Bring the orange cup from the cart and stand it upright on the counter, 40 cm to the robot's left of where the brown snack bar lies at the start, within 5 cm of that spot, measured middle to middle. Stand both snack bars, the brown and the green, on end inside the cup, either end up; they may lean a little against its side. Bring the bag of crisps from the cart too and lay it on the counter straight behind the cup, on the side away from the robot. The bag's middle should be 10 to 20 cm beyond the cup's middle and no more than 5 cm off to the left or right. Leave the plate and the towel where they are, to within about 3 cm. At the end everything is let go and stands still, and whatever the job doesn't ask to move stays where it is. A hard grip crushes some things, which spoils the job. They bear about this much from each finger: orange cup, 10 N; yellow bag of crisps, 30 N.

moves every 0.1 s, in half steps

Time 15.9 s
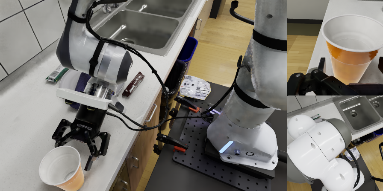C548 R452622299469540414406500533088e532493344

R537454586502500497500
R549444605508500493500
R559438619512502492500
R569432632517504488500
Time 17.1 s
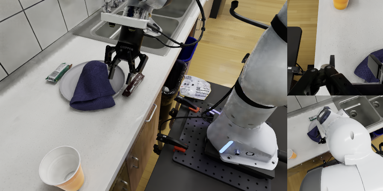C548 R482606363472572436409501541059e565482340

R573520665531510484500
R567524666532508485500
R563528668532508485500
R552540646527506486500
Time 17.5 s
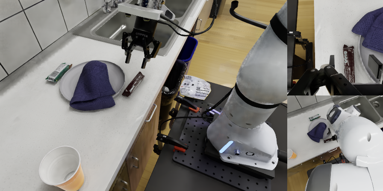C548 R493609383473582449411500546060e568481341

R541552628521504486500
R525564594514502488500
R514570570510500490500
R504564547508496493500
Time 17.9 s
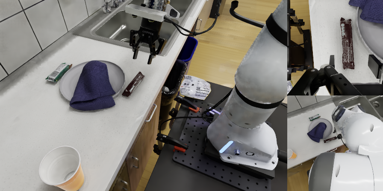C548 R499614397475587457413500550060e565482346

R499554533505494494500
R496536525502494497500
R493522522
R491514521
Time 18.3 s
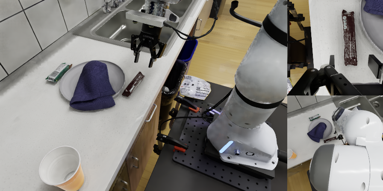C548 R500620399477588458413501550060e561483349

R489510520
R491510518
R492510517
R494510511
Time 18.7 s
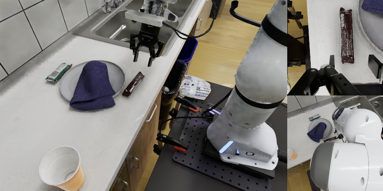C548 R499620401477588458413500548060e560484350

R496508505
hold
hold
R500496497
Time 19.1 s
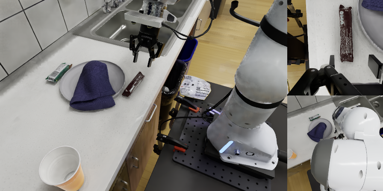C548 R499621402478588458412501548060e559484352

R500496497
R500496497
R500496497
R500496497
R500496497
R500496497
R500496497
R500496497
R501498496
R502498497
R502500497
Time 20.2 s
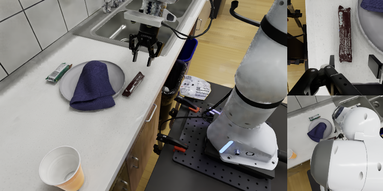C548 R499621402478588458412500548060e559484352

R504500495
R502500497
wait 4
R500510497
R499520494
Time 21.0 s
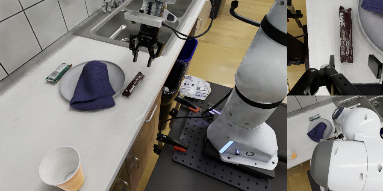C548 R499621401478588458412501548060e559484351

R496544489
R491566485
R487576482
R482582481
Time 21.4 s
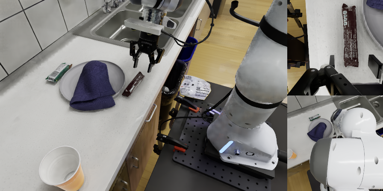C548 R499627398479589459413501549060e557485353

R483570486
R485554490
R487536497500500503480
R489522501501500506480
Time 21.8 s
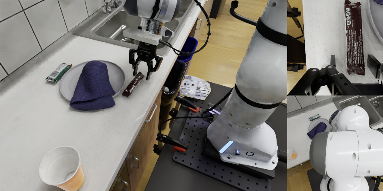C548 R498634396479589459413502549053e552487356

R489514504501500506476
R491510505501498506485
R492510504499498504487
R492510504499498504493
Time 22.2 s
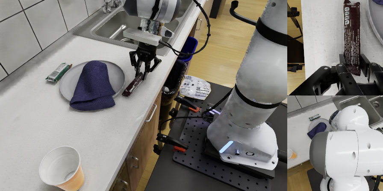C548 R498634396479589459413501549031e552487356

R492510504500498503469
R495510503499500502474
R496500505500498500477
R496490505500498500477
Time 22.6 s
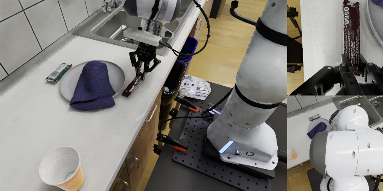C548 R497634396477588459412500548023e552487356

R496464502501488506477
R494440498501480511490
R492400484504460524490
R491366470504444534490
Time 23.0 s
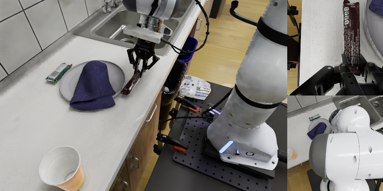C548 R495629396476587458408493538023e555486354

R491342454508422547490
R491332444511406557490
R492336433514398565490
R493346425516396567490
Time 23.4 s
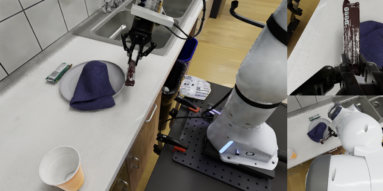C548 R490608388470582451407463494023e565482344

R487364408521396570490
R476378392524396576490
R465394370526400582490
R456404353527404588490
